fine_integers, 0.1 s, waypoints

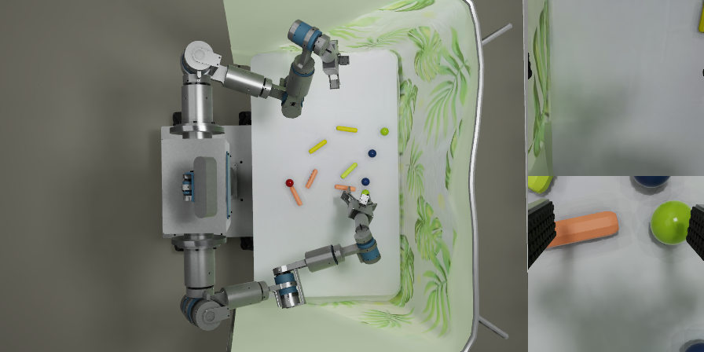R 581 -45 68, 16 37 -92, 92 -39 0, 74. L 458 385 333, 28 2 -96, 2 -100 -2, 92. Camera 163 26 1991, 2 0 -100, 100 -2 2
58118,-4516,6788,-23894,-15901,-5045,7383,45831,38463,33344,-30911,-271,-4474,9243

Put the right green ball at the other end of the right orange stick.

61793,-6020,7024,-24933,-14513,-5448,7458,45841,38470,33352,-30901,-264,-4475,9243
